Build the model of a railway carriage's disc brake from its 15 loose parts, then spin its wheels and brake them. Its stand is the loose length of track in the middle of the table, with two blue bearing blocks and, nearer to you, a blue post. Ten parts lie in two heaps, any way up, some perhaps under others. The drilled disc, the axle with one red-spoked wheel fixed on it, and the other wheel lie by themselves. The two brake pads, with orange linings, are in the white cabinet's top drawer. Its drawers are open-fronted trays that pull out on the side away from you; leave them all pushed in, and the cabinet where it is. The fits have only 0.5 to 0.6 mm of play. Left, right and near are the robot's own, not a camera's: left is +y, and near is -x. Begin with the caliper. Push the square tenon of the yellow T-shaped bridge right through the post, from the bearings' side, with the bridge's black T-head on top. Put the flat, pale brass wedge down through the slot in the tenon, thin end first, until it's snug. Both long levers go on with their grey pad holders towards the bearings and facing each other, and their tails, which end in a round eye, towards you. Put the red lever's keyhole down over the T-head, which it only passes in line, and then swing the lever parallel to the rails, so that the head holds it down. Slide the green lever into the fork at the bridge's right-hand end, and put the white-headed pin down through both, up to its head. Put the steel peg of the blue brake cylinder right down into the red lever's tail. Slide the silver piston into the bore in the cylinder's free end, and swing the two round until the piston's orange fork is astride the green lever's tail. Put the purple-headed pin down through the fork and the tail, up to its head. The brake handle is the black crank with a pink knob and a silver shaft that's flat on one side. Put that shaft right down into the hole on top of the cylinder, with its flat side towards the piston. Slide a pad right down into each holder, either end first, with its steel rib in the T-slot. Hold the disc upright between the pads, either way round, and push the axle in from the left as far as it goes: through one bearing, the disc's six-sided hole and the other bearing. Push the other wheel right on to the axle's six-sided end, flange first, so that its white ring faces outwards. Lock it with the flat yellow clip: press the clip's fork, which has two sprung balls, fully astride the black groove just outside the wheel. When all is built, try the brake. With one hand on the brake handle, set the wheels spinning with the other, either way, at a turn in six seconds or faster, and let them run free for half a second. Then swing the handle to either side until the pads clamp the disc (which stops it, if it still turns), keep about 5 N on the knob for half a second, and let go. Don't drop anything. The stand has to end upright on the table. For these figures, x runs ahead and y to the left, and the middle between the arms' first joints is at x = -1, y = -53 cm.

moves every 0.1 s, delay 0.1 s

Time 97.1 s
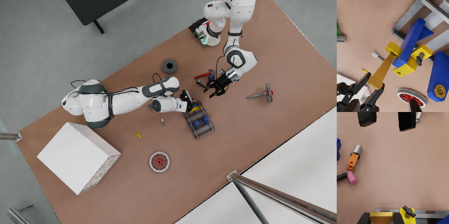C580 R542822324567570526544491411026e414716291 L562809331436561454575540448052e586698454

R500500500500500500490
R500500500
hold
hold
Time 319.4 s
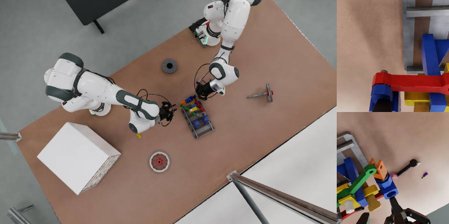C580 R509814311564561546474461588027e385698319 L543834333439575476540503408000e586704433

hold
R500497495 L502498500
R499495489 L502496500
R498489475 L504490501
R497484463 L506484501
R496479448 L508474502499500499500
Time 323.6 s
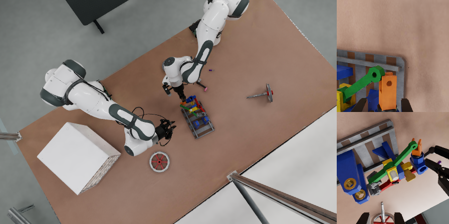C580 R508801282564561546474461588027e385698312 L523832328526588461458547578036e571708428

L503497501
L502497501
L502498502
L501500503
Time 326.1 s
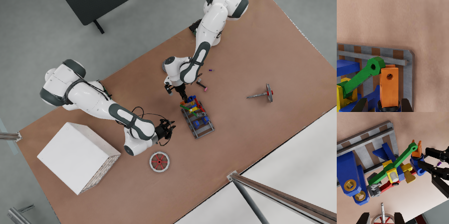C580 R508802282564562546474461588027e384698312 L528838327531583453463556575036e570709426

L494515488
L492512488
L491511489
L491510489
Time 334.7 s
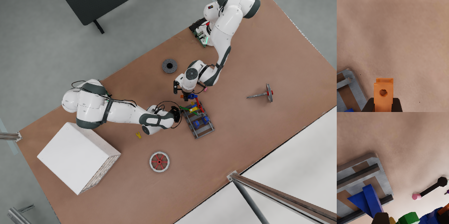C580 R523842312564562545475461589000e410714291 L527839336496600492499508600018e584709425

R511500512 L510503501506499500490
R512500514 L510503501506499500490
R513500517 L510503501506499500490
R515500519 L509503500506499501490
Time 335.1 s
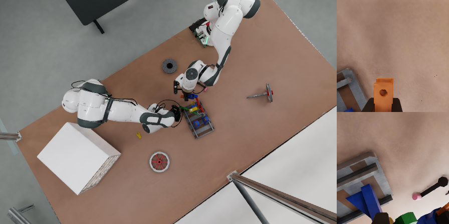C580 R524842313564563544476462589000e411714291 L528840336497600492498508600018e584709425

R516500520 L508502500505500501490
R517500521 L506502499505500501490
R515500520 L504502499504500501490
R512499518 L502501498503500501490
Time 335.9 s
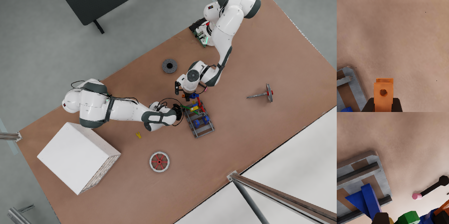C580 R526842314565563543476463590000e411713292 L530840337497600496497504600018e585709424

R470459483 L499501497
R463448471 L499501497
R462441461 L499500498
R463438457 L499500498
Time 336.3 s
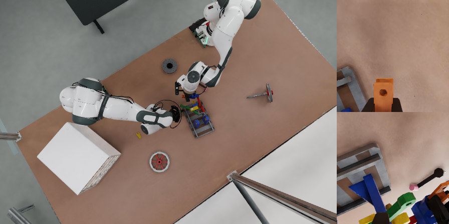C580 R521830305566560545475461589000e402707297 L530840337496600497497503600018e585709424

R465438457 L499500498
R467440458500498503500 L499500498
R468442459500498503500 L499500498
R469444459500498503500 L499500498
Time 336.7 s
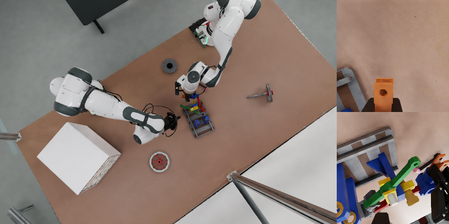C580 R515815292566560545474462589000e392701305 L530840337496600497497503600018e585709424

R472453467500499503500 L499500498
R475461474500499503500 L499500498
R482474487500499504500 L499500498
R487484497501498504500 L499500498
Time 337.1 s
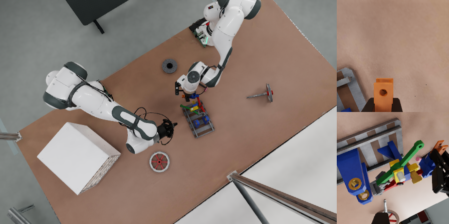C580 R510803281567560544475463589000e386698310 L530840337496600497497503600018e585709424

R490491502501498504500 L499500498
R491493503501498504500 L499500498
R491494503501498504500
R491494503501498504500
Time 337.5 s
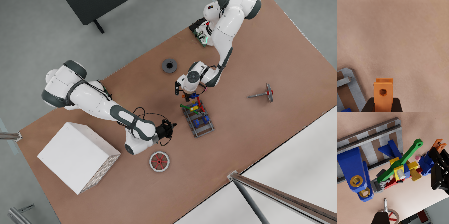C580 R509803281566561545474462589000e385698311 L530840336496600497498503600018e585709424

R493493501
R496493501
R498495501
R500498501
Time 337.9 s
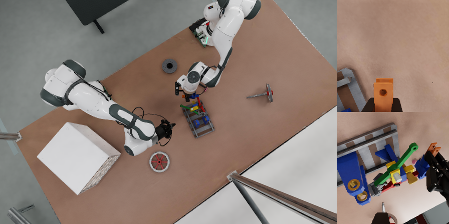C580 R508801281564562546474461589000e385698312 L530840336496600497498503600018e585709424

R500501501
R500503501
R500503501
R500503501
R500503501
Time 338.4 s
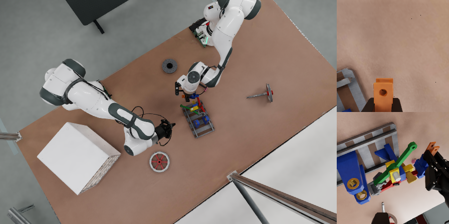C580 R508801281564562546474461589000e384698313 L530840336496600497498503600018e585710423

R500503501
R500503500
R501502499
R501502499
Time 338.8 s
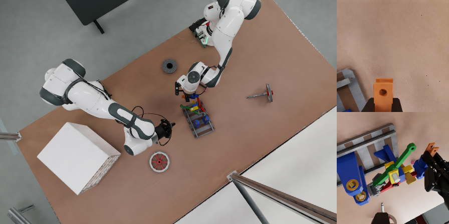C580 R507802282563562546474461588000e385698312 L530840336496600497498503600018e585710423

R501501499
R501501499
R505510505 L499499499
R508519511 L498499499500501500490
R514535523 L496500499
R520548532 L493500498500502500490
R525557538 L491500498500503500490
R527561540 L489500497500504500490
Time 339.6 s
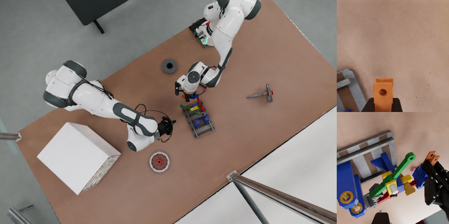C580 R510812290562563546474461588000e389699309 L529841336496600497498503600018e585710423

R527561539 L488500497500504500490
R528560537501501497500 L488500496500504500490
R530553532501502497500 L491500496
R532547528501502497500 L493500497
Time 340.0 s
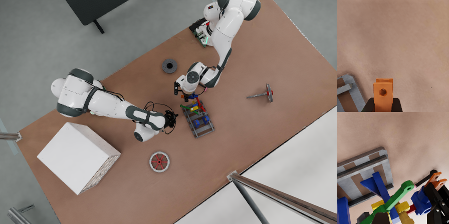C580 R514831303562563546474461588000e399704300 L527841336495600497501503600018e585710423

R532536521500502497500 L495500498
R532526515500502497500 L496499498
R528516509500503497500 L497499498
R525510506500503497500 L497499498
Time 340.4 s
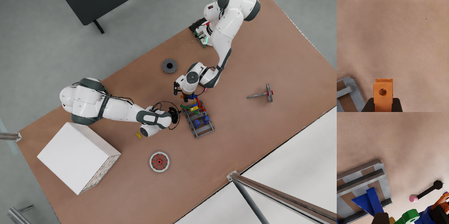C580 R520841310562563547473461588000e408711294 L527841336495600497501503600018e585710422

R518504503500503498500 L497499498
R513501501500502498500 L497499498
R510498500500502498500 L497499498
R508498500500502498500 L497499498
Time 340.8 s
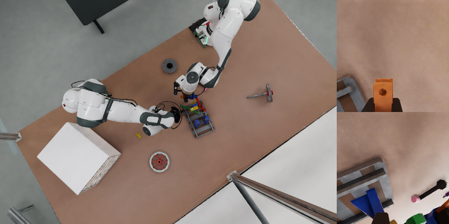C580 R523843310562563547473461588000e411713292 L527841336495600497501503600018e585710422

R508498500 L497499498
R507498500 L497499498
R507499500 L497499498
R505500500 L497499498
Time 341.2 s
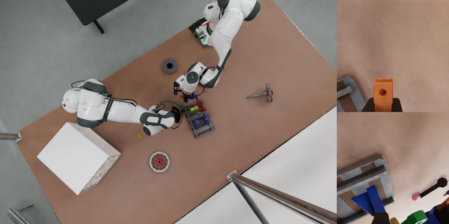C580 R524842311563562546474461588000e411714291 L527841336495600497501503600018e585710422

R503500499 L497499498
R501500498 L497499498
R500500498 L497499498
R499499498 L497499498
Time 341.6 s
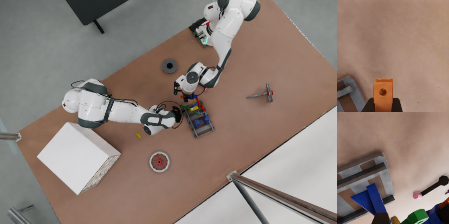C580 R525843311564562546474461588000e411714291 L527841336495600497501503600018e585710422

L497499498
L497499498
L497499498
L497499498
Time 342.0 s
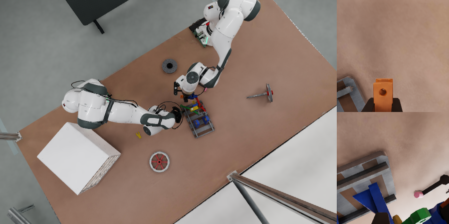C580 R525842311564561546474461588000e411714290 L527841336495600497501503600018e585710422

L497499498
L497499498
R500500503 L497499498
R501500506 L497499498
R501500507 L497499498
R502500508 L497499498
R502501509 L497499498
R502502508 L497499498
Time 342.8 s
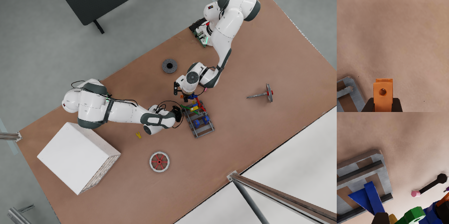C580 R526842313564561546474461588000e411714291 L527841336495600497501503600018e585710422

R502503508 L497499498
R502503508 L497499498
R502504508 L497499498
R503504509 L497499498
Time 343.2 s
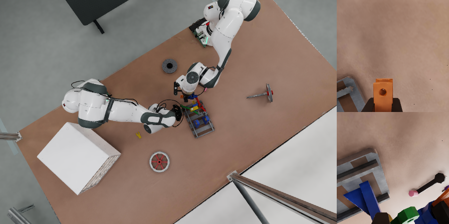C580 R526841314564561546474461588000e412714291 L527841336495600497501503600018e585710422

R504504508 L497499498
R505504508 L497499498
R506503508 L499499500
R507503508 L501499501
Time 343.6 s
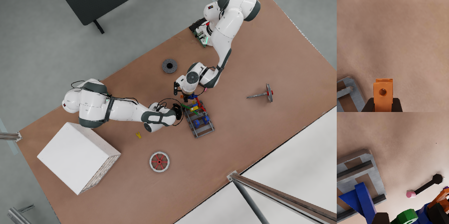C580 R526842316564561546474461588000e412714292 L527841336495600497501503600018e585710422

R507503507 L504499503
R507503507 L506499504500502499490
R506504505 L507499505
R507504505 L510499506
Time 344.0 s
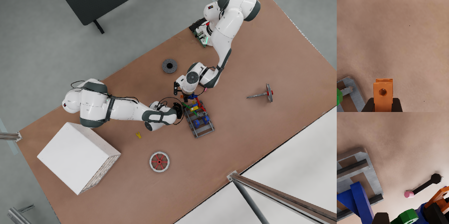C580 R527842318564561547474461588000e413715292 L527841336495600497502503600018e585710422

R507504505 L513499507500502499490
R507503504 L513499507
R507503505 L516499508500502499490
R508503505 L519499509
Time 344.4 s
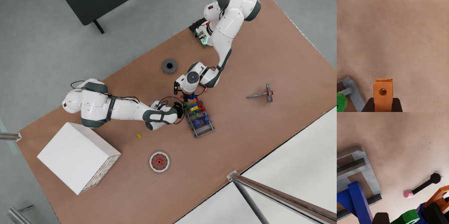C580 R528842319564561547474461588000e414715292 L527841336494600497504503600018e586710422

R507503505 L519499509
R508503505 L522498509501502498490
R508503505 L524498510501502497490
R507503504 L526498510501501497490
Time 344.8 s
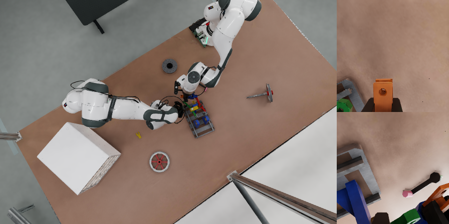C580 R529842320564561547474461588000e414716292 L527841337492600497506503600019e586710422

R500500500500500500500 L500500500500500500490
R500500500 L500500500
hold
hold
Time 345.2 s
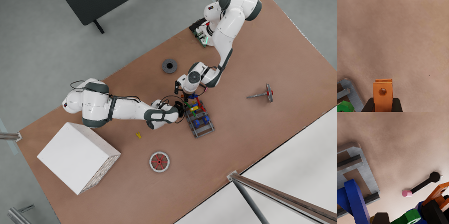C580 R530842320564561546474461588000e414716292 L528841337492600497506503600019e586710423

R498500498
R496499497
R491496493
R485492489499501501500
R475483483
R468473478
R463459473
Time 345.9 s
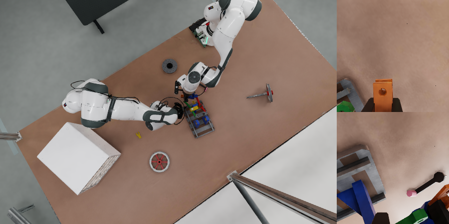C580 R527841316565561545475461589000e411713293 L528841337492600497506503600019e586710423

R461451469499500501500
R462445466
R465443465499500503500
R467443464499501503500
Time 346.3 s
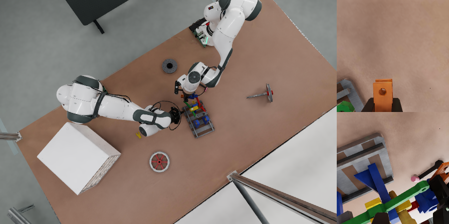C580 R521825302567560544476462589000e399705300 L528841337492600497506503600019e586710423

R470444463500501504500
R472450466500501504500
R474455469500501504500
R477467478500501504500
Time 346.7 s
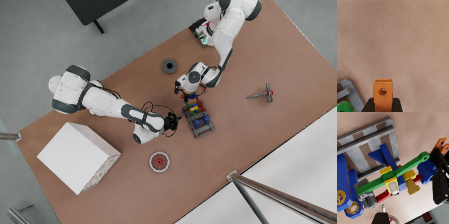C580 R517810290569560542478463590000e391700307 L528841337492600497506503600019e586710423

R479476486500500504500
R482487495501499504500
R484493500501499504500
R486496502501499504500
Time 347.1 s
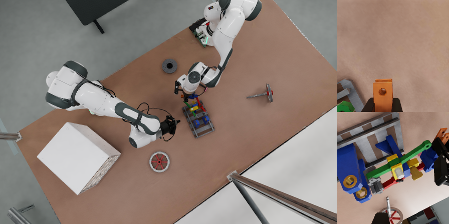C580 R515806287569559541478463590000e388699310 L528841337492600497506503600019e586710423

R487497503501499505500
R487496503501499504500
R488496502501499504500
R489496502500499503500
